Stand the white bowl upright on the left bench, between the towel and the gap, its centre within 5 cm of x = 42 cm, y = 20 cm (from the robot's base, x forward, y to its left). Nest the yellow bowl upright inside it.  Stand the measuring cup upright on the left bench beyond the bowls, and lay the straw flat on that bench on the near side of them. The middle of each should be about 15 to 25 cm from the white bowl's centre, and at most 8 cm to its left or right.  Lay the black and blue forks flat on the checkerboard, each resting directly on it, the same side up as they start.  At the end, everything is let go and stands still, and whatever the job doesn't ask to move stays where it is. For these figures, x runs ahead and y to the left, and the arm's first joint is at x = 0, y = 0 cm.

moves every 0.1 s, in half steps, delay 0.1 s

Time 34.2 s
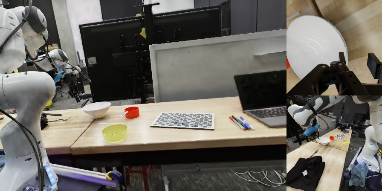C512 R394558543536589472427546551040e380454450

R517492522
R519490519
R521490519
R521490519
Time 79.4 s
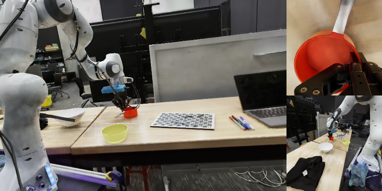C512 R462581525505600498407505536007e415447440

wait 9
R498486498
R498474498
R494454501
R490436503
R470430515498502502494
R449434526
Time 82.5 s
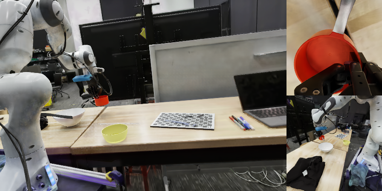C512 R416564553505600499414505551007e401448446

R426504559496508501494
R426508559496510501494
R428520559496510501494
R432528559496510501494
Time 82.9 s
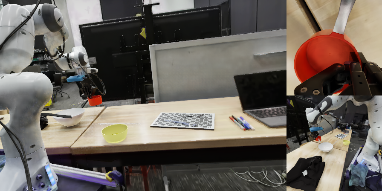C512 R402565561505600498417505555007e397453451

R456524545496506501494
R467534537496504503494
R476538530
R478538528496504503494
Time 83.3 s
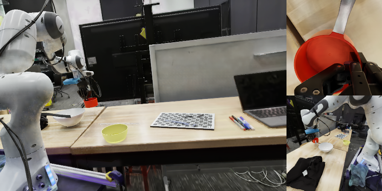C512 R396570566505600498418505557007e395458456

R483528523
R487526520
R492522515
R494522515
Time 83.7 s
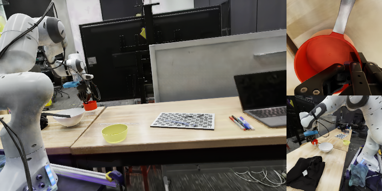C512 R393575568505600497419506559007e394462459

R496520515
R496520515
R496520515
R494520517
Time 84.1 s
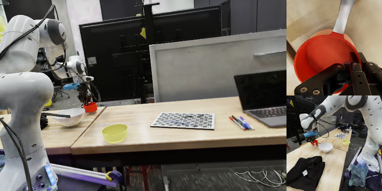C512 R393578567505600495419507559007e394464460

R494518517
R494512517
R496506517
R496502517
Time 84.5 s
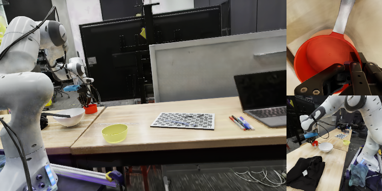C512 R393581567505600495419507559007e394465461

R496500517
R498502512
R499502510
R501502506
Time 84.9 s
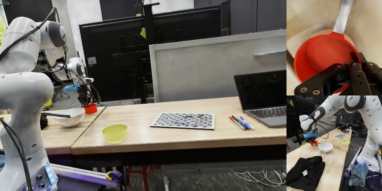C512 R392581569505600496419506559007e394466462

hold
hold
hold
hold
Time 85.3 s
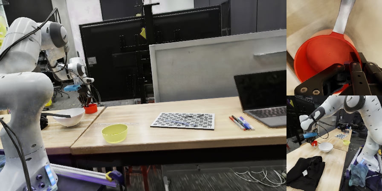C512 R393581570504600497419505559007e394466462

hold
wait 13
R499500496500500500520
R499500496500500500520
R499500496500500500520
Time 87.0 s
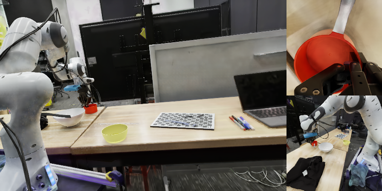C512 R393581570504600497419505559011e395466462

R500498500500500500511
R500494502
R500492502
R500492502
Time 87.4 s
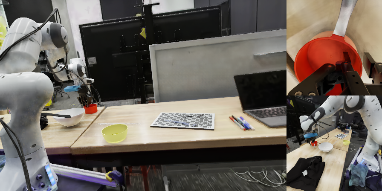C512 R393582569504600496419506559027e395466462

R500492502
R500492502
R500492502
R500494502
hold
R500486500
R500476500
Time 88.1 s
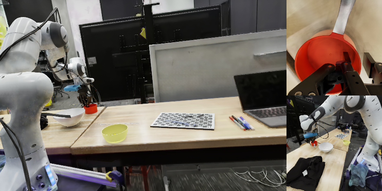C512 R393581570504600497419505559027e395466462

R499454496
R499438494
R503424477
R507414465494498499500
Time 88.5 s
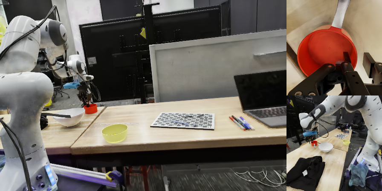C512 R393575571504600499419504559027e395463460

R514420443493496497500
R521428424493494497500
R530446405491492495500
R539458393491492495500
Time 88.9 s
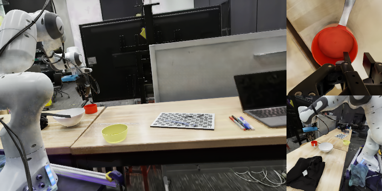C512 R394562566506600499418505558027e395455453

R542470387491494495500
R543478382493494497500
R543486382493492497500
R544492386497492496500
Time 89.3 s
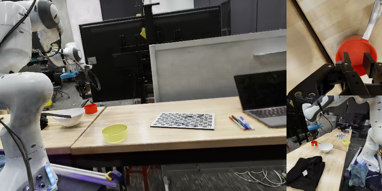C512 R399558554507600495417509555027e396448445

R545496390499492496500
R543500393499492496500
R543500393499492496500
R543500395500492498500
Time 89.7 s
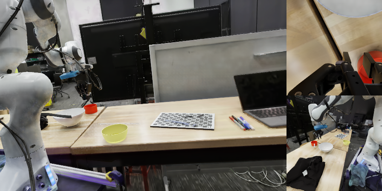C512 R406557538510599493416512552027e397441434

R543500395500492498500
R543500397502494498500
R541500397501494496505
R541500397501492496505
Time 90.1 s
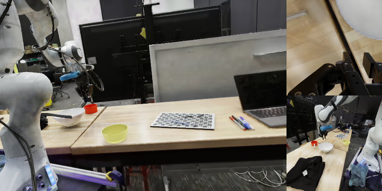C512 R412558525512599492414514550027e398436424

R540500399502492498505
R542498399502492498500
R542498401502492498500
R542498401502492498500
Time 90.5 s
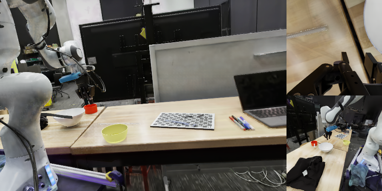C512 R417558512514599491413516547032e398433415

R542498403502492498500
R540496403502492498500
R540496403503492495500
R541496405503492495500
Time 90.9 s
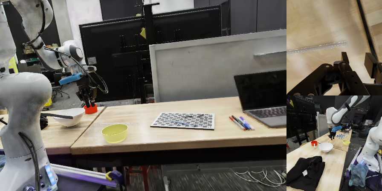C512 R423559499516598490412518544032e398431405

R540496403504494497500
R541496405504494497500
R541496405504492497500
R541496405504492497500
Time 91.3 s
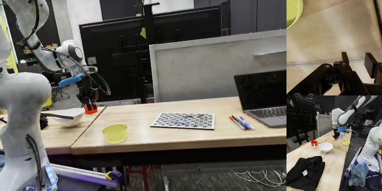C512 R429559485518598489411521541032e397430394

R539496405504492497500
R539496407504492497500
R536496414504492497500
R531496423504494499500
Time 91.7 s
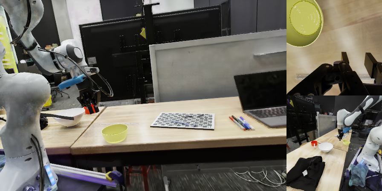C512 R435560470520597489410523538032e394431381

R527496435504494499500
R518496457504496499500
R517496463
R516496469
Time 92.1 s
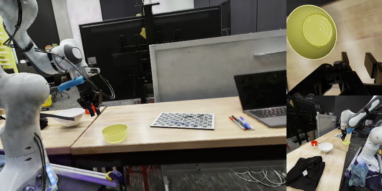C512 R438560463521597489410524536032e392433373

R518496469504496499500
R516496471
R514496474
R515496476
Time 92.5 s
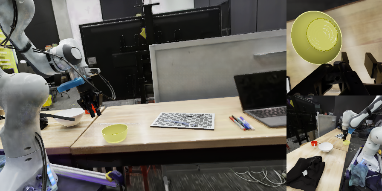C512 R439560459522597490410524536032e391434370

R515496478502498500500
R515496478e499512468
R512496482e502510473
R508496487
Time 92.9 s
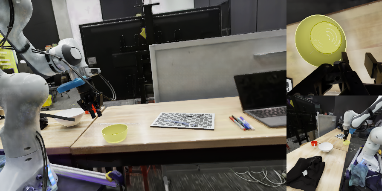C512 R441560457522597490410524535032e390435367

R503496493
R499496496
R499496496
R499496496
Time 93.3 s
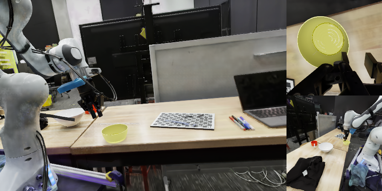C512 R442560456523597491410524535032e390436366

R498496498
hold
hold
hold
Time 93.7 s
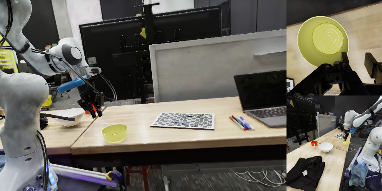C512 R441559456522597491409524535032e390436364

hold
hold
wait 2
R510524499
R518550495
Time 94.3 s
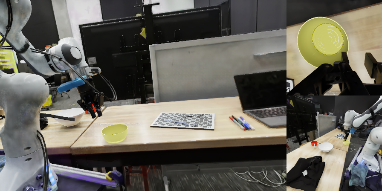C512 R441559455522597491409524535032e390436365

R516548498
R518560501
R521560503
R523560503
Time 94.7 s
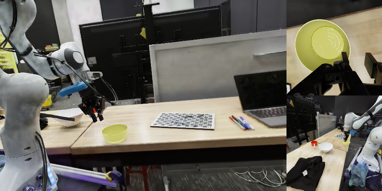C512 R443565454522597490409524533032e392434369

R519548503
R517544504
R515538504
R515536504
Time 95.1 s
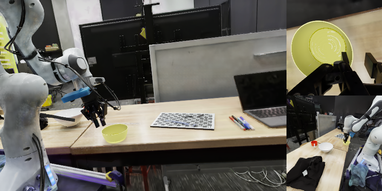C512 R444571454522597490409524533032e394432376

R513534504
R513532504
R511532504
R511530504
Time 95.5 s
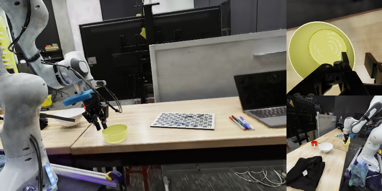C512 R445574453522597489409524533032e395431381

R511526504
R509520507
R509516507e518498524
R507512509e515498518
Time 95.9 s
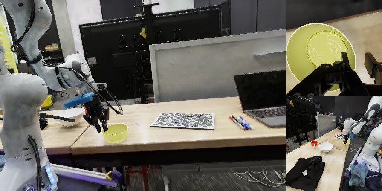C512 R446576453522597489409524533032e397431384

R506510511
R502508514
R500508516
R502508512
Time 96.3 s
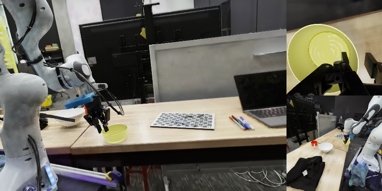C512 R446577453522597490409524534032e398431384

R501506508
R503502504500500500468
R502500502500500500468
R502498502500500500471
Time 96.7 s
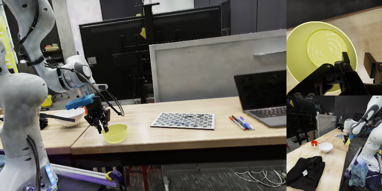C512 R446578454522597491409524535025e398431386

R500498500500500500480
R500498500500500500489
R498500498500500500494
R497500496500500500495
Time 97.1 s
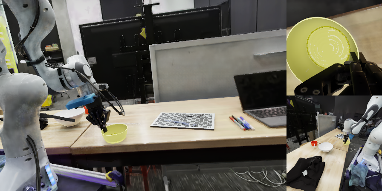C512 R447578454522597491409524535006e398431387

R497500496500500500495
R497500496
R497500496
R497500496
R497500496
R497500496
R497500496
R497500496
R497500496
R497500496
R497500496
R497500496
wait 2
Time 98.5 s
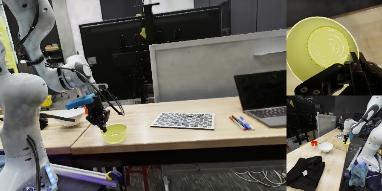C512 R447578454522597491409524535006e398431386

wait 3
R502488500
R502476500
R500456500
R499436504
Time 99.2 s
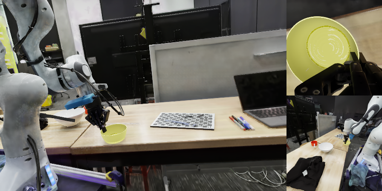C512 R446577453522597491410524535006e398431384

R481424521
R463420538
R449426552
R440434561
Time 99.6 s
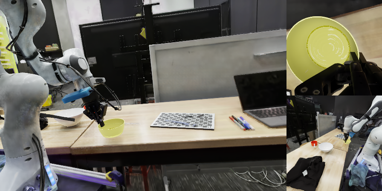C512 R444569455523597491410524537006e395432375

R435444566
R433452568
R431458569
R430462571
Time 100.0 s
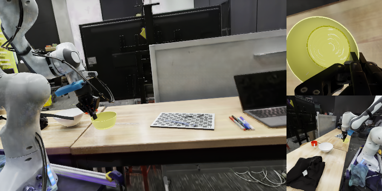C512 R435563463523597493409524535006e395433371

R430466573
R428470573
R426474576494500501495
R424478576494500501495
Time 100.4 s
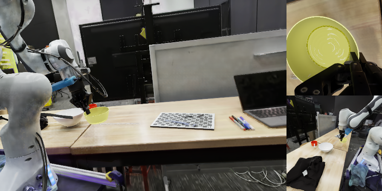C512 R425559471523597494410524535006e396433374

R423480578494500501495
R422480576492500503495
R420480576492500503495
R419480579492500503495
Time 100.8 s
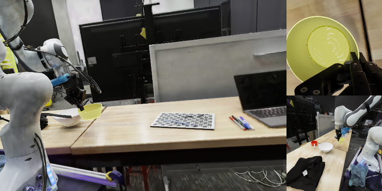C512 R415556480524597494410524535006e396431381

R417482579494500503495
R414482577494500503495
R414484575492502503495
R412486576492502503495
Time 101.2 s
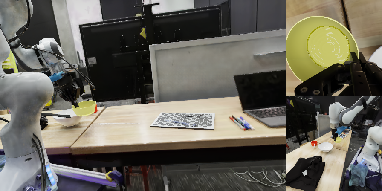C512 R406553489524597494409524535006e395430388

R410488578492500503495
R410492578492500503495
R408498576492500503495
R408504576492500503495
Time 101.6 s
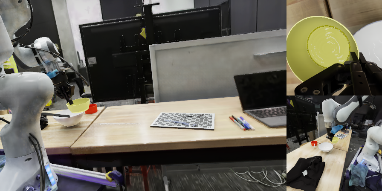C512 R395551499524597494410525535006e394430398

R406514574492502503495
R406524572493502505495
R411540568493502505495
R415552565493500505495
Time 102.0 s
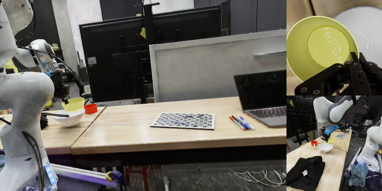C512 R386553507524597494410525535006e392431407

R429564555493500505495
R440566547495500505495
R452564541
R461546534
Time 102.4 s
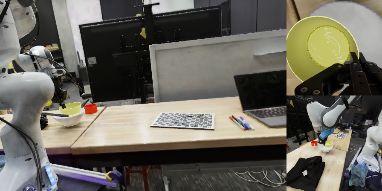C512 R379560512524597491410525535005e390434418

R468538529
R472532526
R473530524
R475528522
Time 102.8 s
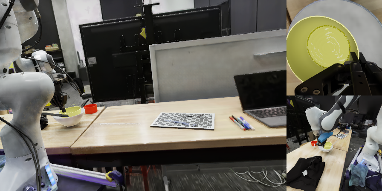C512 R378566513523597490410525536005e390436423

R475528522
R475528522
R477528522
R477526520
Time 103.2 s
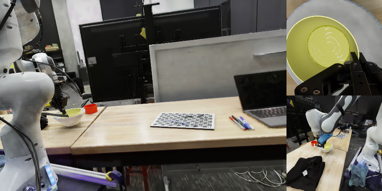C512 R377569514523597490410525536005e389436425

R478522517
R478520517
R480516517
R480516517
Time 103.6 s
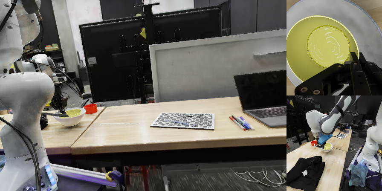C512 R377570514523597491410525536005e389437426

R480514517
R480514517
R482514515
R487510510
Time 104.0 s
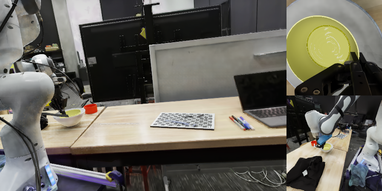C512 R375571515522597491410524535005e389437427

R493504507
R496500503
hold
hold
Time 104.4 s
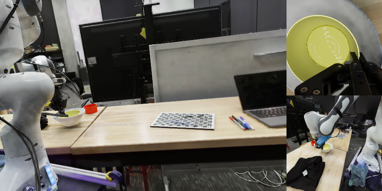C512 R375572516522597491409524535006e389438429

R498498500500500500514
R498500500500500500513
R498500500500500500512
hold
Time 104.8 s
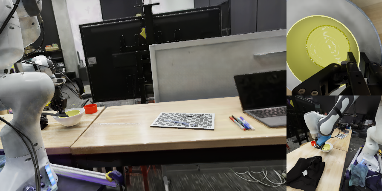C512 R374572516522597491409524535016e389438429

hold
R500496500
R500496498
R500496498
R500496498
R502496498
R502496498
R498484498
R496472501
R498452498
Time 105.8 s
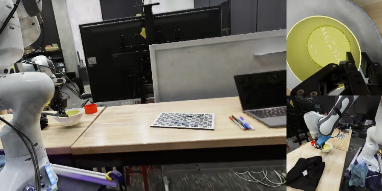C512 R374572516522597491409524535018e389438429

R503438493
R530434482498508500500
R552436470498518502500
R575450459499530504500
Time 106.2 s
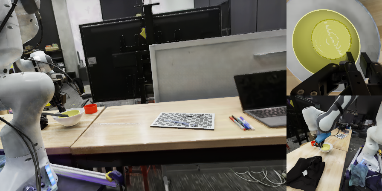C512 R375565518523597493410524536018e389437425

R590464450501540506500
R597478443501546506505
R595486442501548508505
R591492442503550508506
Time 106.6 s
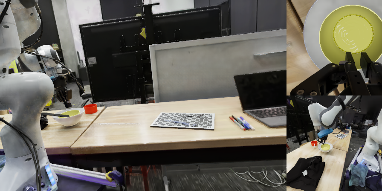C512 R389559515520598491419522555023e392434418

R589494443505550509500
R587498445507550509500
R586500449510548511500
R584502451510548511500
